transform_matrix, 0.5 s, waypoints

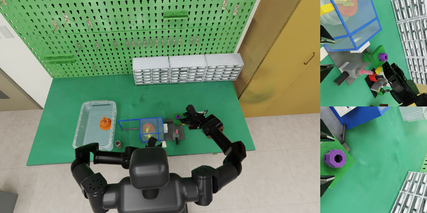R 570 -254 149, 53 56 -64, 73 -69 0, 55. L 357 -53 198, 70 -46 -55, -55 -83 0, 33. Camera -109 -39 1425, 53 -3 -85, -8 -100 -1
right matrix: 0.438 0.727 0.529 0.570 0.461 -0.687 0.562 -0.254 0.772 -0.002 -0.636 0.149; gripper: 0.055
left matrix: 0.458 -0.551 0.698 0.357 -0.306 -0.835 -0.458 -0.053 0.835 -0.004 -0.550 0.198; gripper: 0.033

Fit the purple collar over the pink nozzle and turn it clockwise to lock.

right matrix: 0.441 0.725 0.529 0.569 0.465 -0.688 0.556 -0.256 0.768 0.001 -0.641 0.147; gripper: 0.056
left matrix: 0.498 -0.501 0.707 0.323 -0.291 -0.865 -0.408 -0.006 0.817 -0.003 -0.577 0.216; gripper: 0.034
